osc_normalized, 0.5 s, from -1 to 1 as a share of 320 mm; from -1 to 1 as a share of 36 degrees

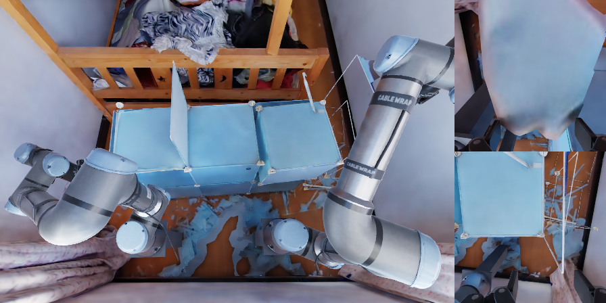R 362 -592 1149, 0 0 -100, 11 -99 0, 66. L 246 558 731, -12 -32 -94, 99 3 -14, 86. Camera -31 -54 1786, 37 -1 -93, -2 -100 0

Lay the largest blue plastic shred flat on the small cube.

[0.000, 0.000, 0.000, 0.000, 0.000, 0.000, -0.50, 0.155, -0.293, 0.451, 0.218, -0.119, -0.454, -0.74]
